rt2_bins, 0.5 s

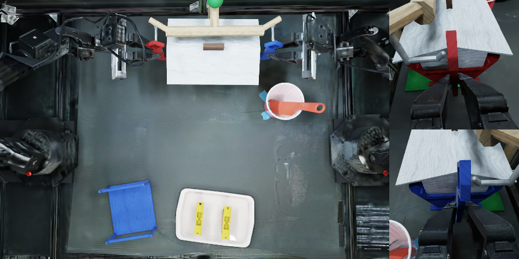R 249 -175 152, 4 90 -44, 100 -3 2, 8. L 252 115 153, 0 -90 -43, -100 1 -3, 8. Camera 5 0 900, 7 2 -100, -1 -100 -2

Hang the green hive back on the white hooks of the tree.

0 144 128 128 128 128 128 255 144 128 128 128 128 128 255
